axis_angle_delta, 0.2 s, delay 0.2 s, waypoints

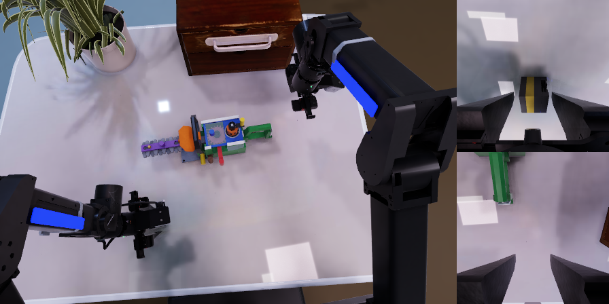R 521 -261 155, 10 -2 -99, 99 -3 10, 44. L 264 177 23, 2 -40 -92, 100 6 0, 56. Camera 206 -40 759, 30 -3 -95, -16 -99 -2

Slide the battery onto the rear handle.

right position: 0.0 0.0 -0.1; rotation: 0.97 -0.13 0.23 0.2; gripper: 4.4
left position: 0.2 0.1 -0.3; rotation: 0.94 0.33 -0.04 0.7; gripper: 5.5
